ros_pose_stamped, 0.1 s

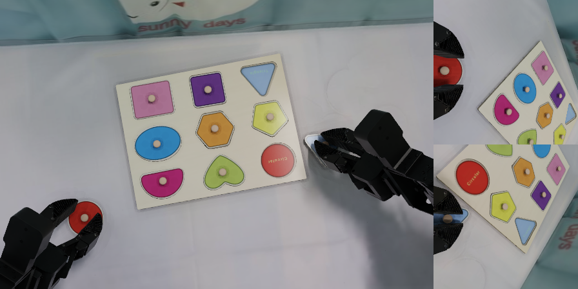R 294 -174 30, 49 42 -77, 64 -76 0, 12. L 239 243 38, 50 -41 -76, -64 -77 0, 37. Camera 157 34 952, 18 -3 -98, -16 -99 0
right_pose: {position: {x: 0.2943, y: -0.1736, z: 0.0304}, orientation: {x: -0.882, y: -0.322, z: -0.321, w: 0.119}}
right_gripper: {position: 0.0119}
left_pose: {position: {x: 0.2395, y: 0.2427, z: 0.0382}, orientation: {x: 0.882, y: -0.321, z: 0.324, w: 0.116}}
left_gripper: {position: 0.0370}

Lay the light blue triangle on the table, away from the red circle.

right_pose: {position: {x: 0.2942, y: -0.1870, z: 0.0540}, orientation: {x: -0.883, y: -0.322, z: -0.320, w: 0.118}}
right_gripper: {position: 0.0010}
left_pose: {position: {x: 0.2385, y: 0.2437, z: 0.0555}, orientation: {x: 0.883, y: -0.321, z: 0.323, w: 0.115}}
left_gripper: {position: 0.0379}
